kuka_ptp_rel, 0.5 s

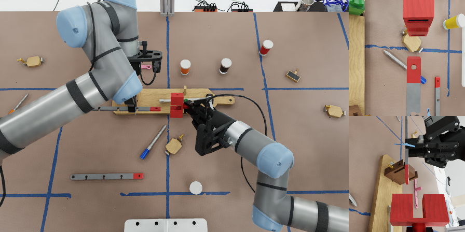R joints 19 -69 94 -20 66 -36, 451 -72 158, 66 59 -47, 60 -4 80, 18. L joints -44 -147 -74 -57 -143 54, 457 107 150, -55 1 -84, -84 1 55, 18. Camera 173 -11 813, 35 -2 -94, -2 -100 2

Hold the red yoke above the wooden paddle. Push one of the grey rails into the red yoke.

R: PTP_REL {A1 0.04, A2 0.13, A3 -0.16, A4 0.04, A5 0.06, A6 0.19}
R: GRIP(0.0)
L: PTP_REL {A1 -0.02, A2 0.12, A3 -0.04, A4 -0.08, A5 0.04, A6 0.02}
L: GRIP(0.0)
